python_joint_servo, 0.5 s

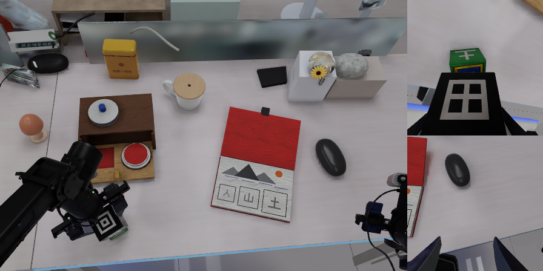R joints -38 55 51 -49 -18 -21, 233 -430 169, 63 -14 -77, -21 -98 0, 59. L joints -19 91 70 -65 13 -50, 259 161 94, -3 -24 -97, 46 -86 20, 58. Camera 30 15 865, 49 -9 -86, -7 -100 7
right.servo_j([-0.663, 0.958, 0.889, -0.852, -0.318, -0.374])
right.gripper.move(0.059)
left.servo_j([-0.327, 1.593, 1.226, -1.126, 0.228, -0.865])
left.gripper.move(0.058)

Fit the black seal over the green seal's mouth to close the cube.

right.gripper.move(0.060)
left.servo_j([-0.321, 1.618, 1.214, -1.093, 0.229, -0.852])
left.gripper.move(0.017)
